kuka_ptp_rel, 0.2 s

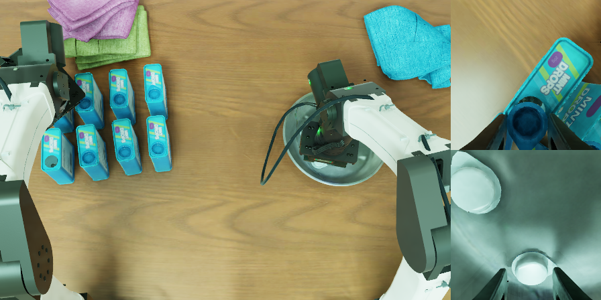R joints 14 112 68 -47 0 25, 324 -169 26, 0 0 -100, -19 -98 0, 32. L joints 5 102 72 -40 -16 -36, 390 337 114, 29 31 -90, 71 -71 -2, 29. Camera 28 38 915, 33 -2 -94, 0 -100 2

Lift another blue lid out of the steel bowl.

R: PTP_REL {A1 0.01, A2 0.06, A3 0.03, A4 0.01, A5 0.00, A6 0.01}
R: GRIP(31.4)
L: PTP_REL {A1 0.00, A2 -0.01, A3 -0.04, A4 0.07, A5 -0.01, A6 -0.01}
L: GRIP(18.5)
